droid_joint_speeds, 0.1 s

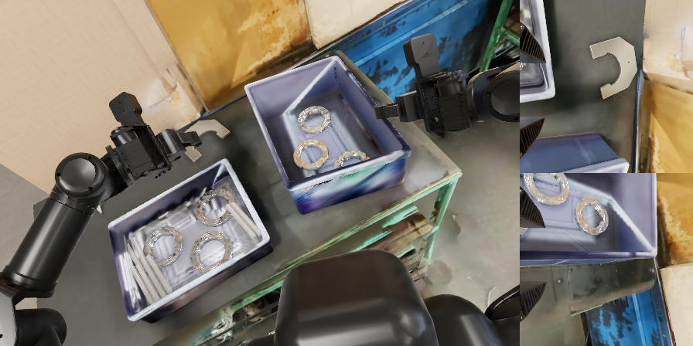R joints 36 -115 -44 -116 -140 26 -34, 541 -235 197, 68 20 -70, 15 -98 -14, 55. L joints 56 118 74 -98 160 36 59, 566 257 240, 59 -12 -80, 13 -96 25, 55. Camera -3 -1 875, 56 12 -82, -16 -95 -25

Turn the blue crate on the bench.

[0.00, 0.00, 0.00, 0.00, 0.00, 0.00, 0.00, 0.41, -0.05, 0.88, -0.37, 0.25, 0.06, -0.60, -0.11, 0.41]
